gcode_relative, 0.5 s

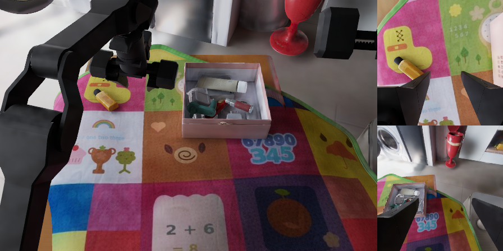R 351 -290 303, 78 -12 -61, -15 -99 0, 86. L 518 90 71, 28 4 -96, -19 -98 -9, 50. Camera -18 -5 572, 63 -3 -78, -5 -100 0

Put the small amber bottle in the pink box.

T1 G91 G1 X0.0 Y0.0 Z0.0 A0.0 B0.0 C0.0 S85.5
T2 G91 G1 X7.9 Y47.5 Z-14.4 A-2.7 B0.5 C27.7 S50.1
